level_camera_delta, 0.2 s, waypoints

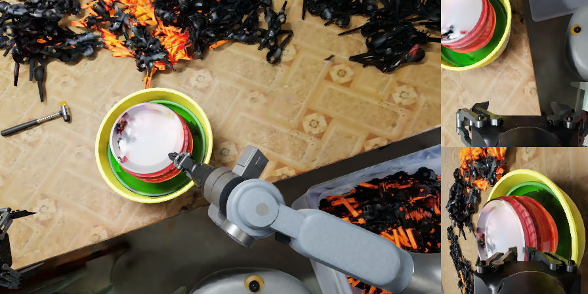R -162 717 167, -63 64 44, 52 77 -38, 15. L -420 659 -13, 19 95 24, 16 21 -96, 102. Camera 865, -7 96 25, 100 7 0

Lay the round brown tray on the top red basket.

R501499500500500500501 L500500500500500500501
